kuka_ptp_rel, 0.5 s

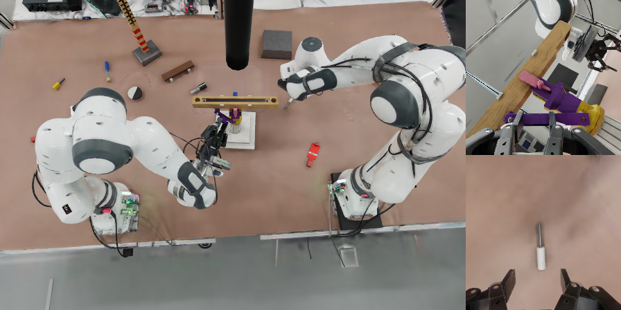R joints 55 13 -27 -140 4 153 -113, 446 -314 78, 6 -7 -100, 66 75 -2, 60. L joints -62 31 -26 -146 129 68 -107, 249 31 216, 85 -46 26, -4 -54 -84, 34. Camera -177 11 1164, 29 -1 -96, -6 -100 0

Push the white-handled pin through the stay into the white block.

R: PTP_REL {A1 -0.50, A2 0.05, A3 0.39, A4 0.06, A5 -0.18, A6 0.09, A7 0.06}
R: GRIP(60.6)
L: GRIP(0.0)
